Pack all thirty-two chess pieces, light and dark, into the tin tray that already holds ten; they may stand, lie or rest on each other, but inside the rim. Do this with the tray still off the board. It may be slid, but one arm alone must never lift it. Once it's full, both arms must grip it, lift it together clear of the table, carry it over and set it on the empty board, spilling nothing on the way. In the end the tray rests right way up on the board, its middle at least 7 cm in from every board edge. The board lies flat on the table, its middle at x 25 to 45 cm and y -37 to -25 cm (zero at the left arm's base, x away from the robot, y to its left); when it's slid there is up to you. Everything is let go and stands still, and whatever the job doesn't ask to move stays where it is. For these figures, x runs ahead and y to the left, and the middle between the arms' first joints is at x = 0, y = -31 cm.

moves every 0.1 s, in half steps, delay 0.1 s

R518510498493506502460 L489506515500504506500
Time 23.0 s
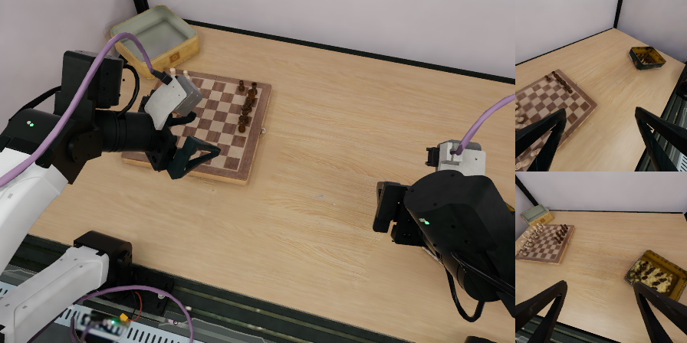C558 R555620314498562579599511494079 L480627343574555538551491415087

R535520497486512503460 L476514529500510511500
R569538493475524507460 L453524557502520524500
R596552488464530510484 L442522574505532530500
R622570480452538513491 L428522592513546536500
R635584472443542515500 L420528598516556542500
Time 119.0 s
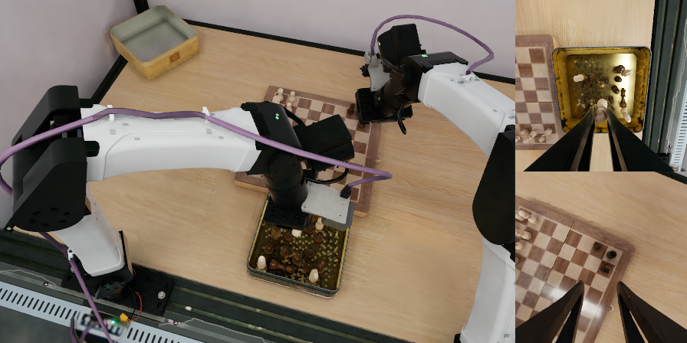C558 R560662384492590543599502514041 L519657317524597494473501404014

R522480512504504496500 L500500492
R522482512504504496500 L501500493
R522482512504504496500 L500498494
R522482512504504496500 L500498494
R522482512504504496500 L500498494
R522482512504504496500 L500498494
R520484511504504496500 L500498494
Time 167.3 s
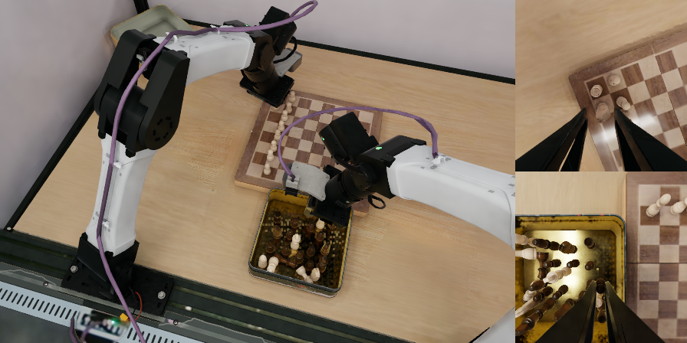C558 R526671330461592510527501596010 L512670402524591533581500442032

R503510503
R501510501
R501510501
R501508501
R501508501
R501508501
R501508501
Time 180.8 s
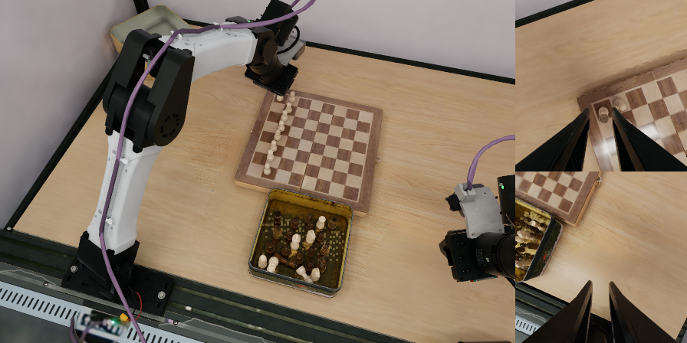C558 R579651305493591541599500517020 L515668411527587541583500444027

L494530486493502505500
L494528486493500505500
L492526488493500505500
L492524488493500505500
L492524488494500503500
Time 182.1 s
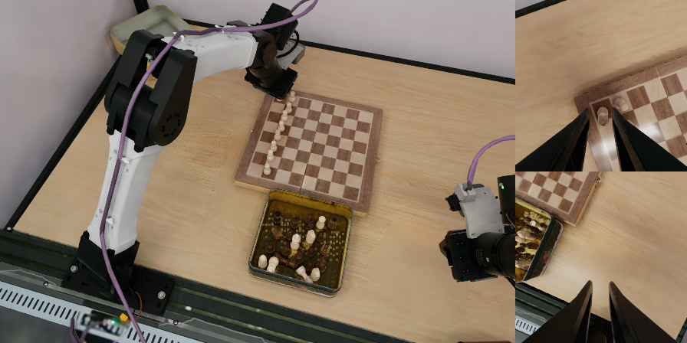C558 R579651305493591541599500517020 L515671409527588539582500443027

L497504497
L497504497
L497504497
L497504497
L497504497
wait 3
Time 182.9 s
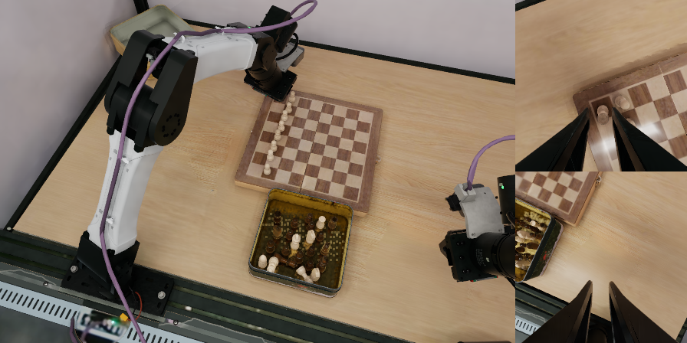C558 R579651305493591541599500516020 L514672409527589538582500443027

hold
L500498500500500500473
L500498500500500500473
L500498500500500500486
L500498500500500500489
L500498500500500500489
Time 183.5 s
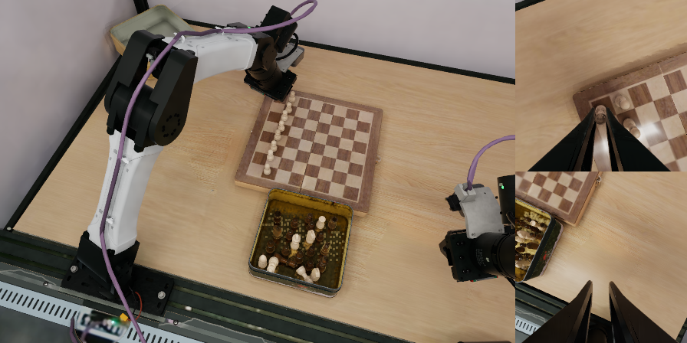C558 R579651305493591541599500516020 L514672409526589538582500443011

L500498500500500500489
L499478499
L497458494
L495424482
L493388469
L497380427503518500490
L506376394506536497490
L510404360504560498490
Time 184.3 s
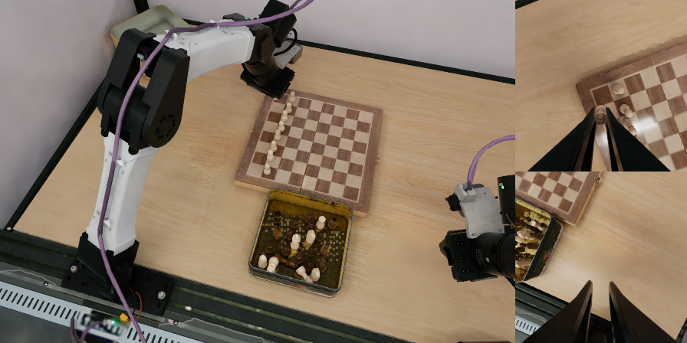C558 R579651305493591541599500516020 L512662403526589536580501440011

L518446334499578501490
L522480327496590504490
L519494327495594506490
L519488329496596504490
L519478329497598503490
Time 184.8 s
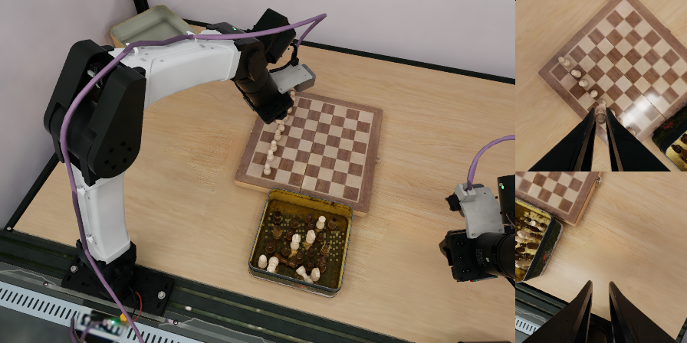C558 R579651305493591541599500516020 L513658374536591518543501410011

L518476328497598500490
L513480324496598502490
L508488333494590503490
L502494341493580505490
L498510373493554502490
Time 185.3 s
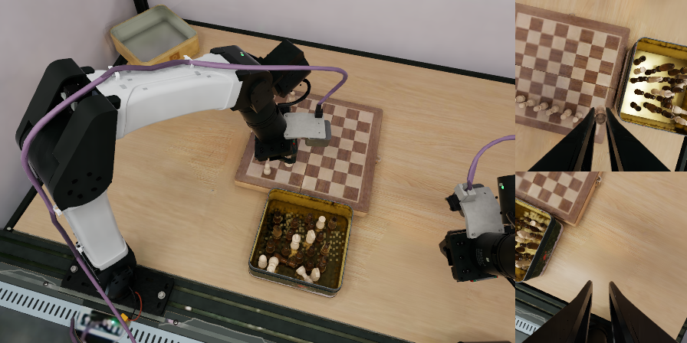C558 R579651305493591541599500516020 L517656346539592497488502401011

L495522400492532500490
L495524435493516499490
L503516465497508494490
L509500481498504493490
L509492487500502492490
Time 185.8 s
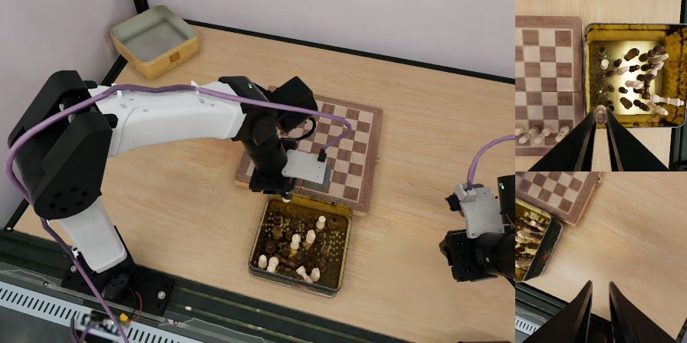C558 R579651305493591541599500516020 L515663335535593490476499403011

L508486486498502493490
L506486484497502494490
L504486484497502494490
L504486484497502494490
L502486483496502496490
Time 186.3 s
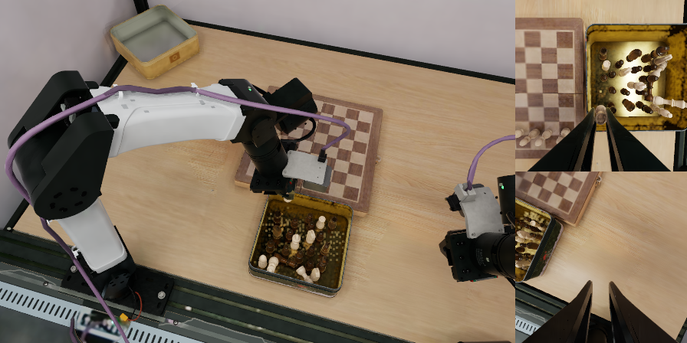C558 R579651305493591541599500516020 L516663335536593491475500403011

L502486483496502496490
L502484483496502496490
L502484483496502496490
L502484483496502496490
L502484483496502496490
L502486483496502496490
L502486483496502496490
L501490484
L500496489
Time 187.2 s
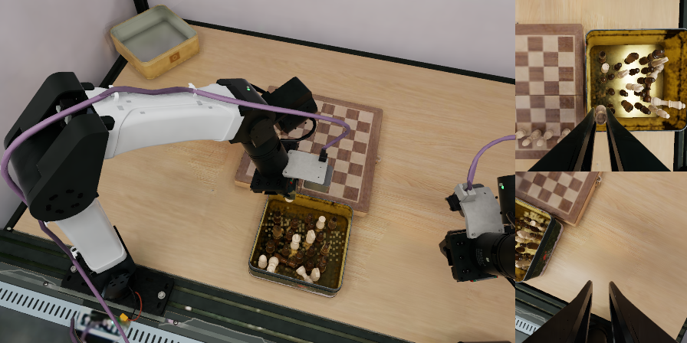C558 R579651305493591541599500516020 L517661334538592490475500403011

L498498490
L498498490
L498498490
L498498490
L498498490
L497498492
L497498492
L497498494
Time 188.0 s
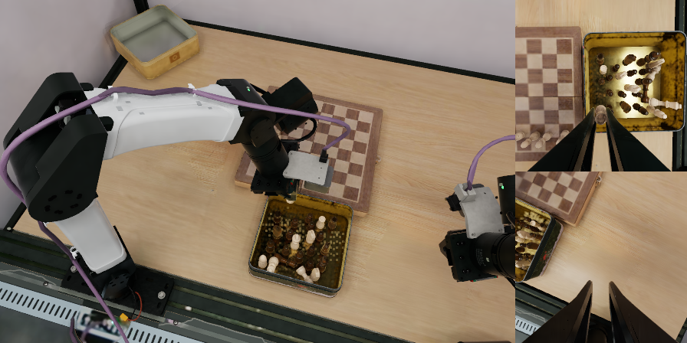C558 R579651305493591541599500516020 L517661334538592489474499403011

L497500497
L497500497
L496518499
L496536499
L497552500
L503558503
L510552507
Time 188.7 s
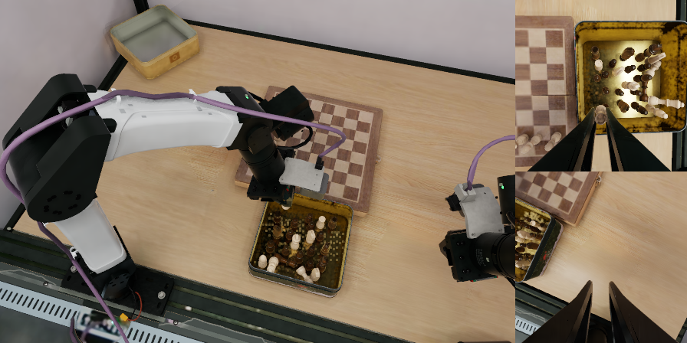C558 R579651305493591541599500516020 L515667332537592488474498404011

L512550508
L513542509
L512536508
L510526507
L507520504
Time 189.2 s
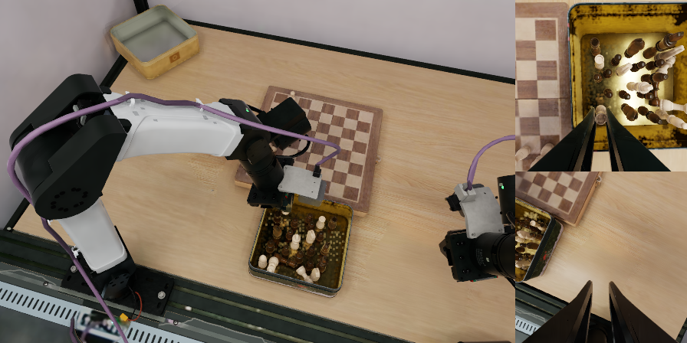C558 R579651305493591541599500516020 L516671333538592489474499404011

L504518504499500501514
L503518503499500501510
L503518503499500501509
L503518503
L501518501
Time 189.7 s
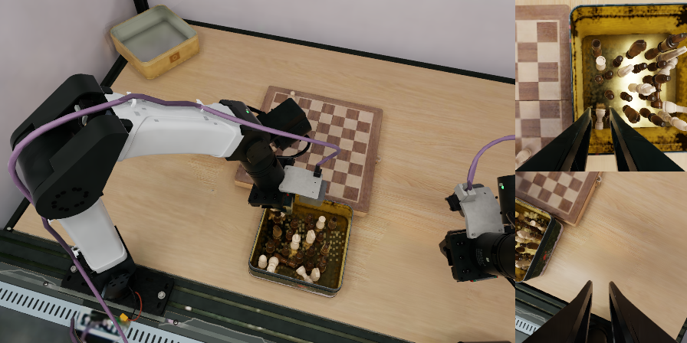C558 R579651305493591541599500516020 L516671333539592489474500404021

L501518501
L501512501
L501504501
L501490501
L501476501
L502456504499490504500
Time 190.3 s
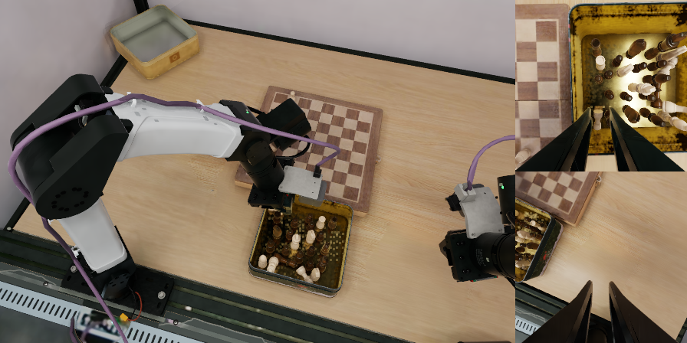C558 R579651305493591541599500516020 L515672332537592488474498404021

L507436510500480503500
L506426517501454501520
L498426523502434504520
L484440537502416507514
L479448552502408510500
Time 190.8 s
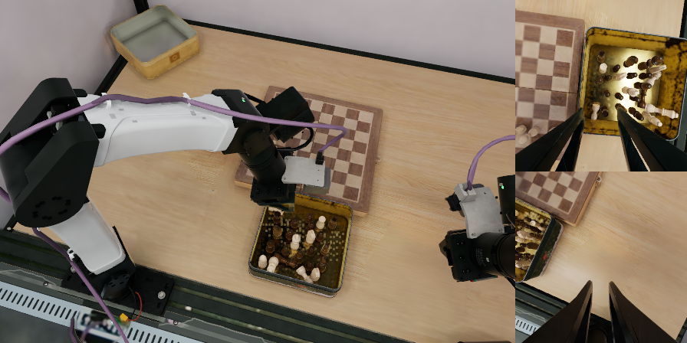C558 R579651305493591541599500516020 L515661332539592495495496400041

L471464566502402510500
L470474573502400510500
L466484578503400508500
L464486583506398508500
L462488588507404507500
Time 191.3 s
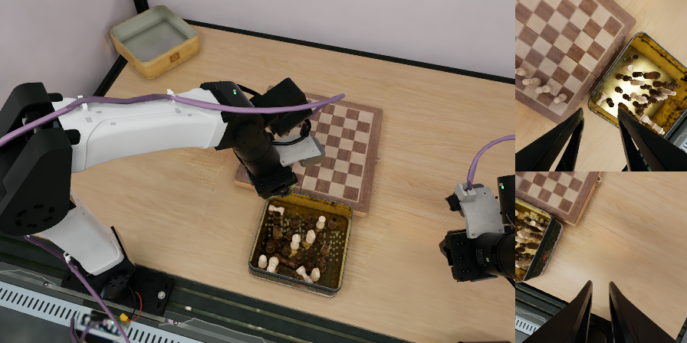C558 R579651305493591541599500516020 L510658339530595511546496411041

L462490588509410505500
L468498582509436505500
L470506576509458505500
L478514567507476504500
L487518559507486504500
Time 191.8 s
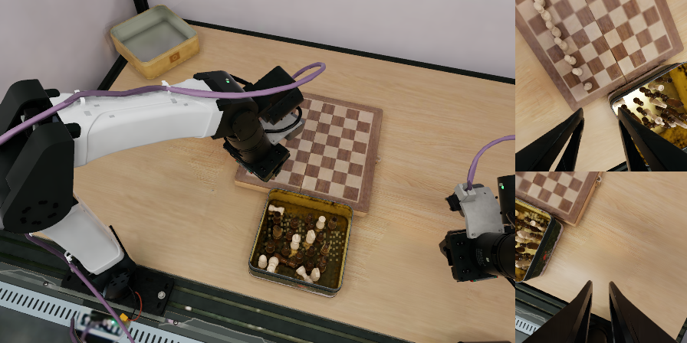C558 R579651305493591541599500516020 L505659348523595520573497432041

L495516547509490503500
L500518538509494503500
L501514531509496503500
L498514528507496504500
L495516526506496505500
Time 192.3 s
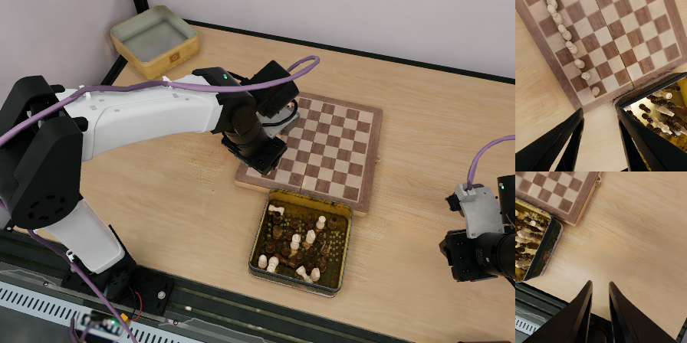C558 R579651305493591541599500516020 L505659351524595522575496434041

L494516524505496507500
L494516524505496507500
L494514524506496505500
L494512524506496505500
L494512524506496505500
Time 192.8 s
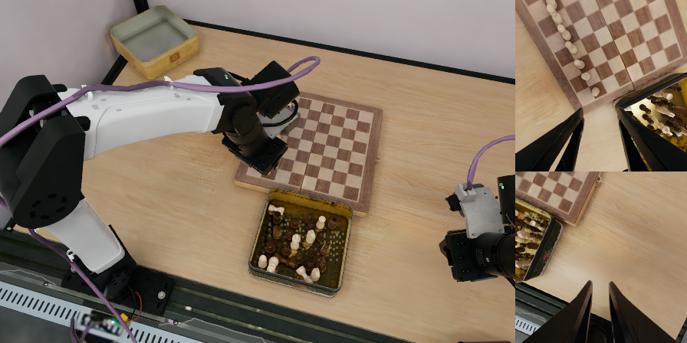C558 R579651305493591541599500516020 L505660352523595522575497434041

L494512524506496505500
L494512524506496505500
L494512524506496505500
L494512524506496505500
L494510521506496505500
L495506517506498505500
L498500511
L499498507
L500498506
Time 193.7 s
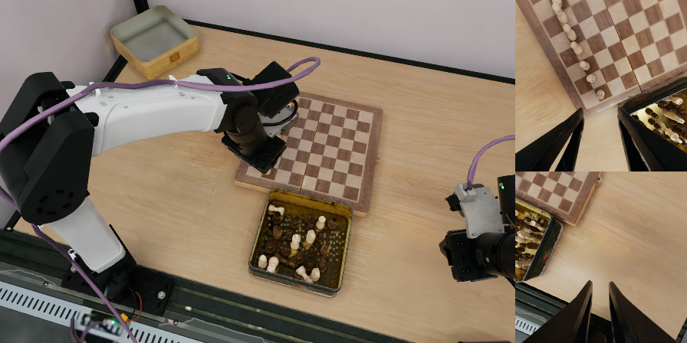C558 R579651305493591541599500516020 L504661354521595523576499435041

L500498506
L500498506
L500498506
L502498504
L500498506
L502498504
L502498504
L502496504
L505514507
L506530508501498499500
L509546511
L506556508
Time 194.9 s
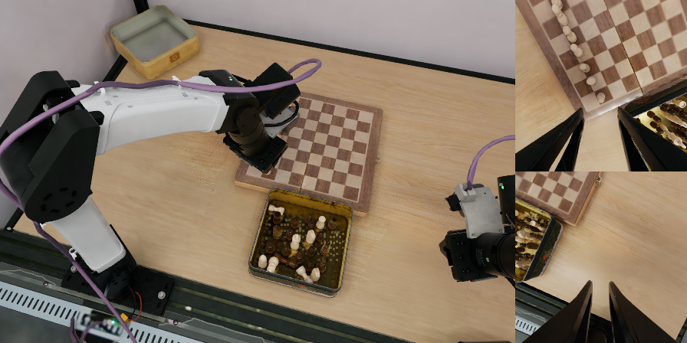C558 R579651305493591541599500516020 L505665355520595524576500435041

L507548510
L509538511
L509524511
L506518508
L503512506
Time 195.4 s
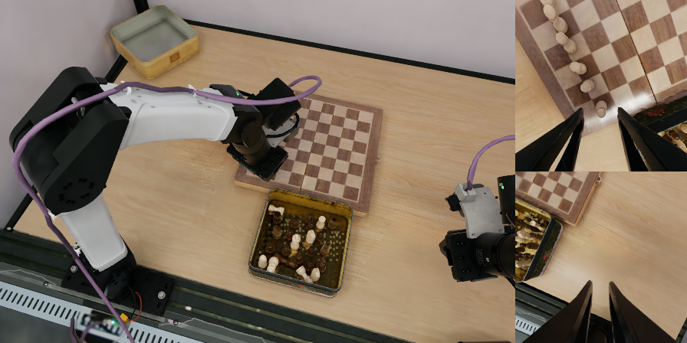C558 R579651305493591541599500516020 L506672356521595524576500435041

L500508503
L499506501
L497506500
L496506499
L496506499
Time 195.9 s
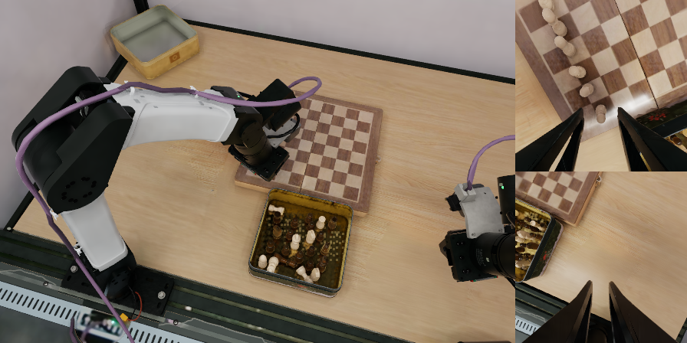C558 R579651305493591541599500516020 L506672356521595525576500435041

L496504499
L496504499
L496504499
L496504499
L496504499
L496504499
L497504497
L499502499
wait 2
L499502499500500500460
L499502499500500500460
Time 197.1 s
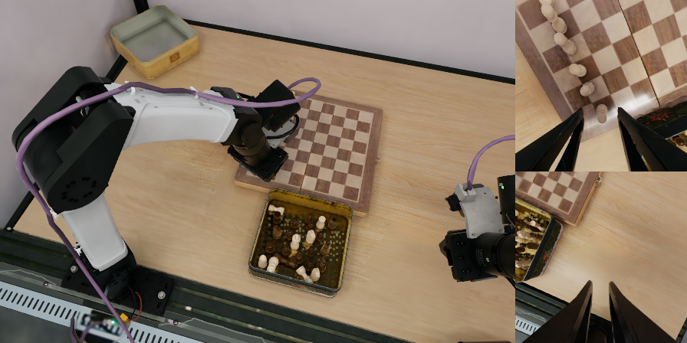C558 R579651305493591541599500516020 L506673356521595524576500436017

L499500499500500500475
L500500500500500500491
L500500500500500500491
L500500500500500500491
L499486499
L497470497
L497444494
L498418490
L515398475500516500491
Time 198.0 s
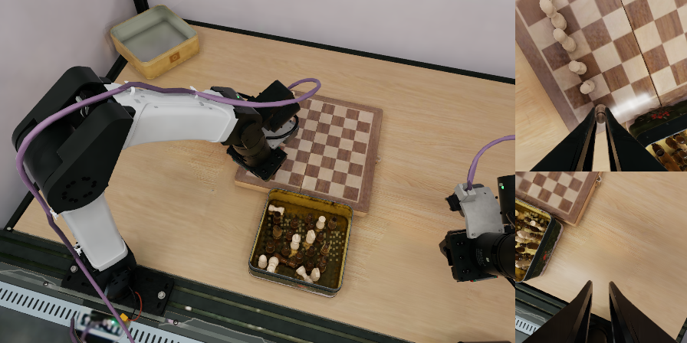C558 R579651305493591541599500516020 L505670355519596523576500436010

L533386462503534497491
L550410437503556500491
L562440416499574504491
L570464404496586504491
L576472404494590503491
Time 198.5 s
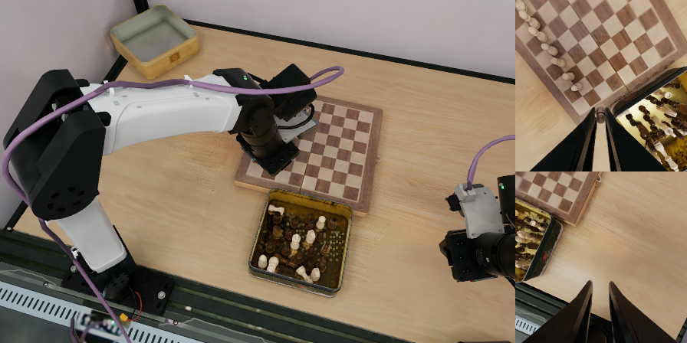C558 R579651305493591541599500516020 L513659348524595519556503417010

L579482406494592503491
L580486405493592505491
L581486404494592503491
L581482404494592503491
L572488408493586502491
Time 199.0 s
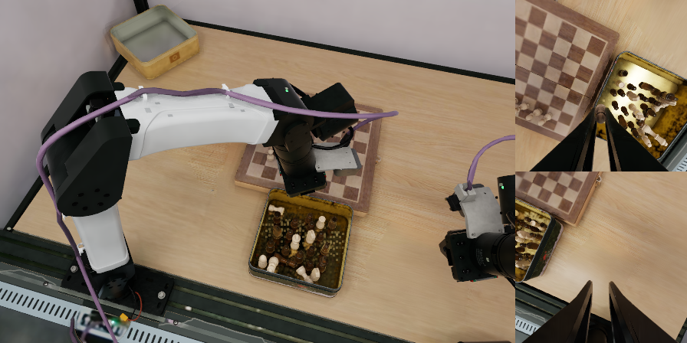C558 R579651305493591541599500516020 L529659332526597503502503400010

L563494414493578502491
L544506429493554502491
L532514442494534500491
L518510457493520499491
L517506470493512496491
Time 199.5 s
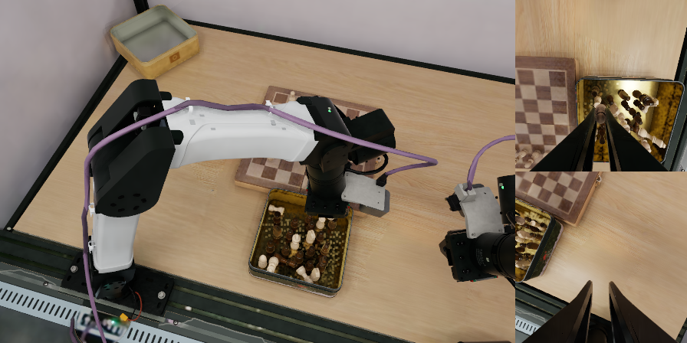C558 R579651305493591541599500516020 L536663324523597496477501403010

L513500477494508495491
L511498480494508495491
L506498479494508497491
L505498477493508499491
L505498477493508499491
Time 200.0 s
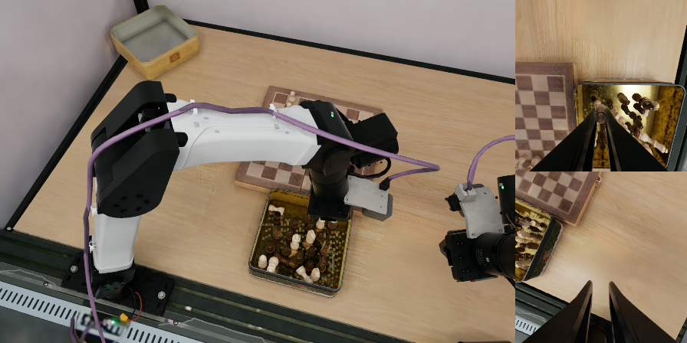C558 R579651305493591541599500516020 L537663324524597496477502403010

L505498477493506499491
L505496477493506499491
L505496477493506499491
L505496477493506499491
L505496477493506499491
L505496477493506499491
L503496479493506499491
L502496486496506499491
L500496492
L498496496
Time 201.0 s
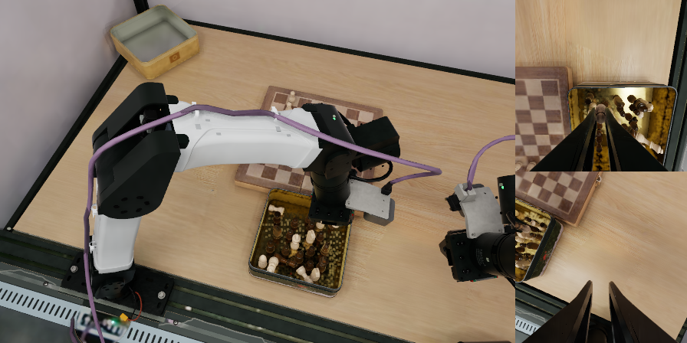C558 R579651305493591541599500516020 L537663322524597493475499403010

L499496499
L499496499
L499496499
L499496499
L499496499
L499496499
L499496499
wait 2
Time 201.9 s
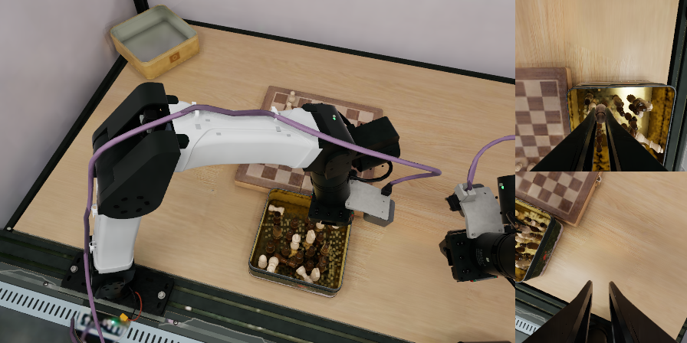C558 R579651305493591541599500516020 L537663321524597492474499404010

hold
L501496501
L501496501
L503512500
L503528500
L503544500
L500560500
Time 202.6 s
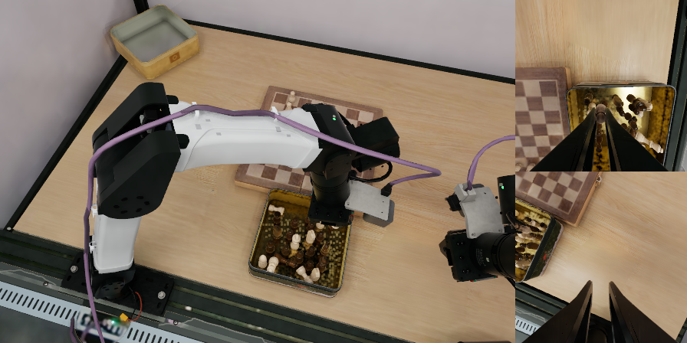C558 R579651305493591541599500516020 L537664321524597492473499404010

L501560499
L506556500
L507542501
L506534500
L503526500
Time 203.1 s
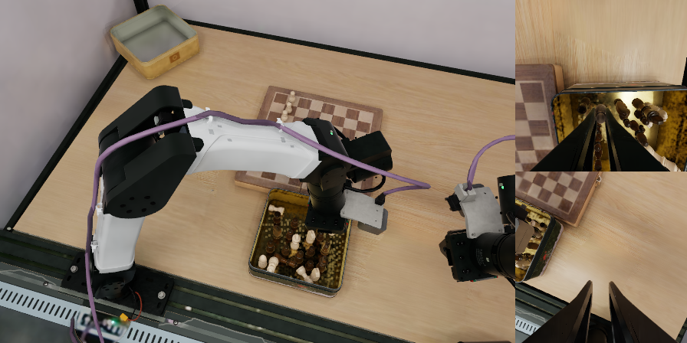C558 R579651305493591541599500516020 L537672321524597492473499404010

L501522499
L500518500500498500514
L499518499499498501510
L497516497499498501509
L499514499
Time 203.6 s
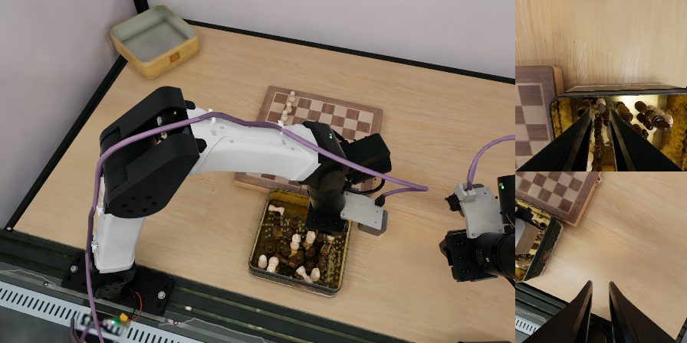C558 R579651305493591541599500516020 L537673321525597492473499404020

L497512497
L496512499
L496500499
L496486499
L496462499
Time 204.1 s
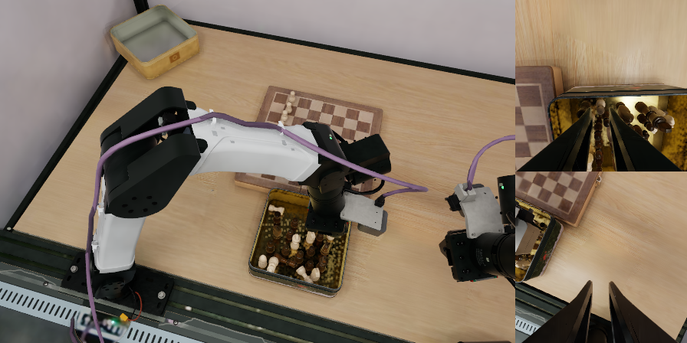C558 R579651305493591541599500516020 L537673321525597492473499404020

L497438500
L495410512501488499500
L488390522501478496500
L463404542501454496522
L446416564503432494522
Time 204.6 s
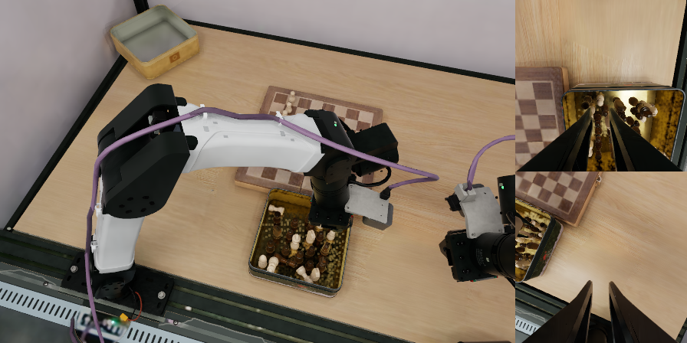C558 R579651305493591541599500516020 L537663321524597492477498403027

L431444589505414494515
L422474599506404497500
L422496599504402498500
L430500602506400497500
L436494604508400491500
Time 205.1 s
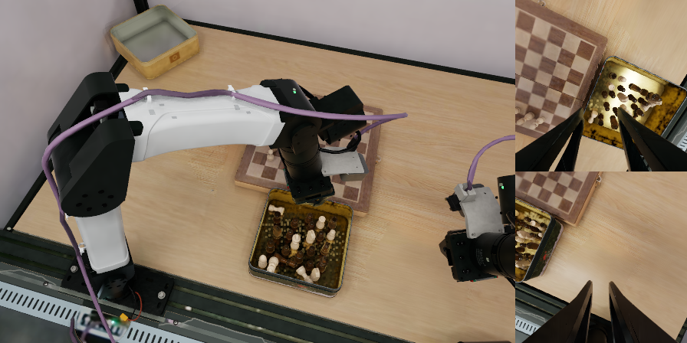C558 R579651305493591541599500516020 L524659336525597505527498404042

L435488606511400491500
L433486604512406490500
L433486604512414490500
L436492599512438492500
L440496591511460494500
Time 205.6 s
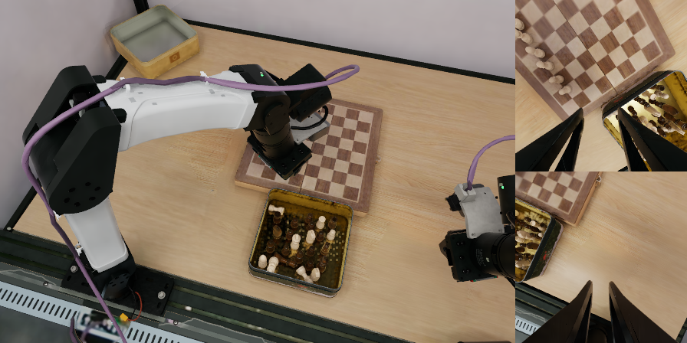C558 R579651305493591541599500516020 L513660352521596518570499429042

L452500578510478495500
L463506564508488497500
L479510543510494498500
L487516529508498500500
L492514517506500500500
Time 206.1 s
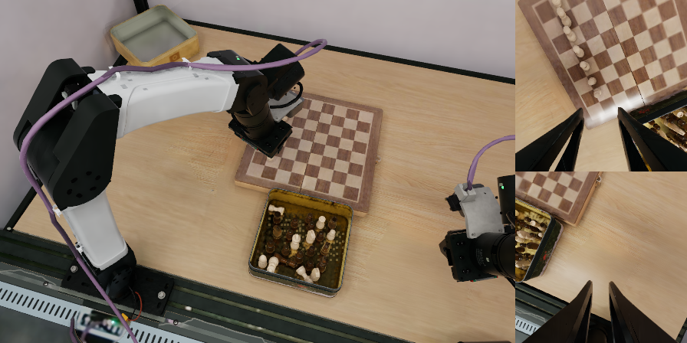C558 R579651305493591541599500516020 L507661361520595523576499436042

L494510516
L494506516
L492506514
L491506513
L491508513
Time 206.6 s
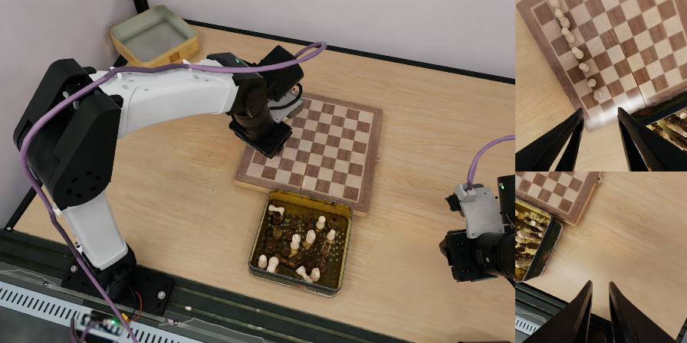C558 R579651305493591541599500516020 L507661362521595523576499435042

L492506512
L495506509
L497504506
L497504506
L496504504
L496504504
L496504504
L496504504
L496504504
L496504504
L496502504
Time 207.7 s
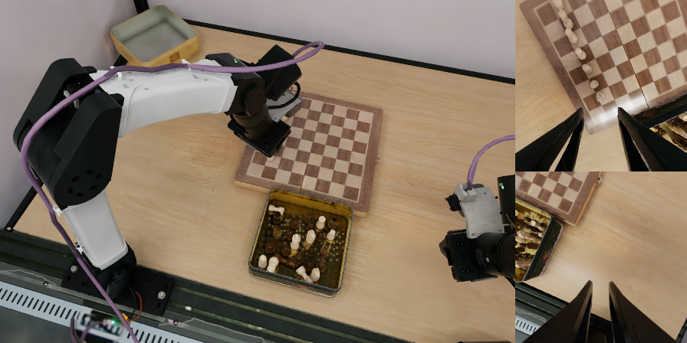C558 R579651305493591541599500516020 L507662363521595524576499435042

L497502503
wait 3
L499514504
L500530508
L502542510
L505546513
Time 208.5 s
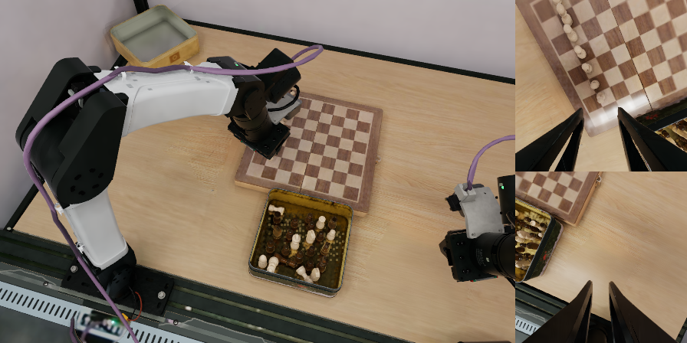C558 R579651305493591541599500516020 L506666363520595523576499436042

L508538512
L510528515
L510520512
L509514511
L506506508
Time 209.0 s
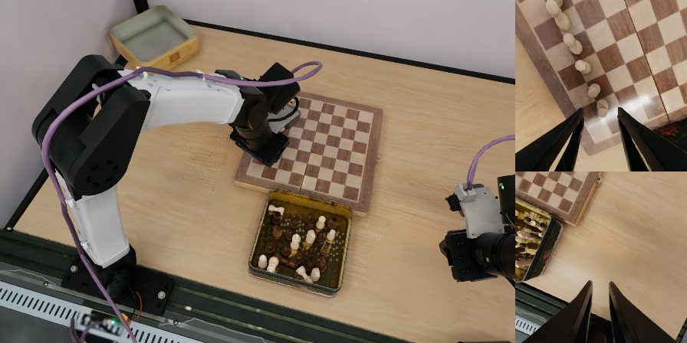C558 R579651305493591541599500516020 L507673364520595523576500436042

L505500507
L503498506
L502498504
hold
hold
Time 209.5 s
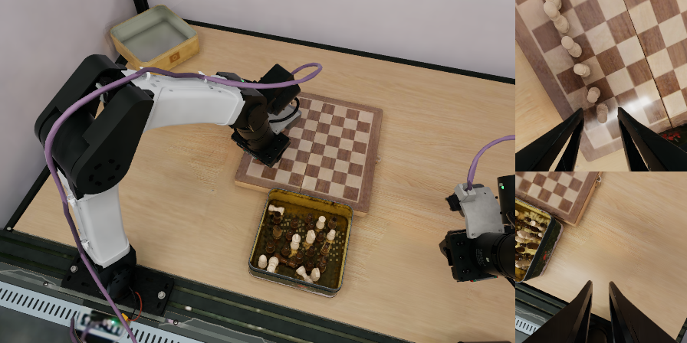C558 R579651305493591541599500516020 L507673365521595524576499436042

L499498501501498501460
L499498501501498501460
L499498501501498501475
L500498500500500500488
L500498500500500500488
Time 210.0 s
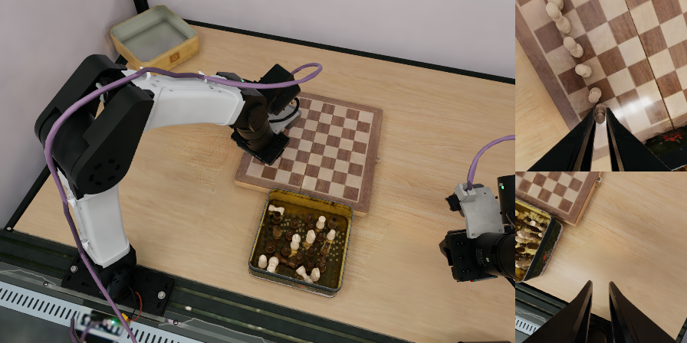C558 R579651305493591541599500516020 L507673365520595525577500436012

L501498499500500500488
L501484499
L500472497
L498446493
L498420493
L508398477501516499490
L517382461503534497490
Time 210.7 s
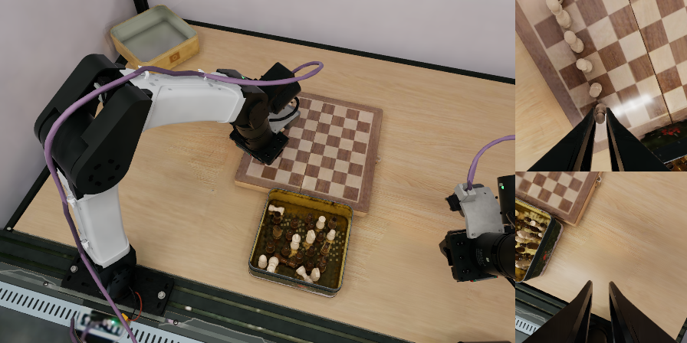C558 R579651305493591541599500516020 L506668364519596523575501434012

L527402432503556497490
L535428410500574500490
L543456389496586502490
L547468385494590503490
L547470388494590500490
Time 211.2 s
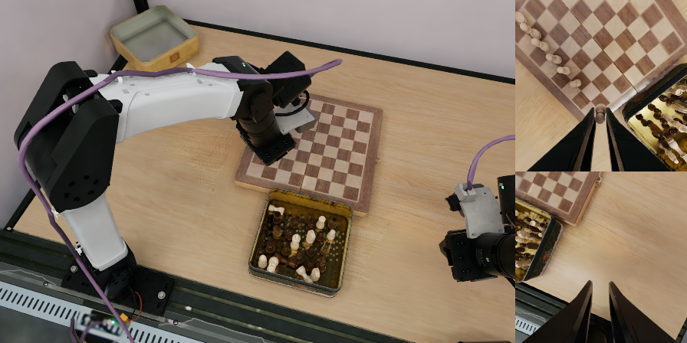C558 R579651305493591541599500516020 L511661352523596515547503412012

L547468388496590499490
L548464389496590496490
L550464391496590496490
L546470398496582496490
L542482405494576497490
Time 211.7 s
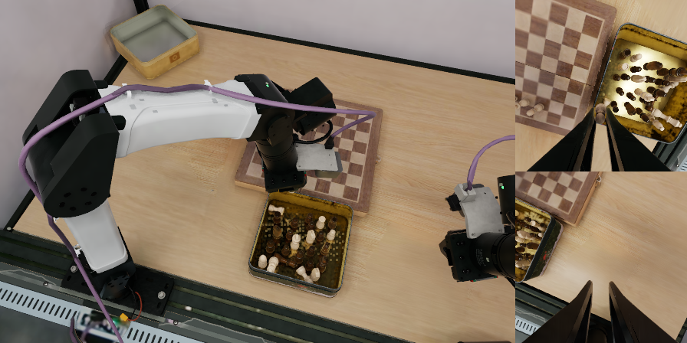C558 R579651305493591541599500516020 L519659335525597501496502400012

L531502422493552499490
L523514437492532500490
L515512457493516499490
L512510470494508497490
L508508477494506497490
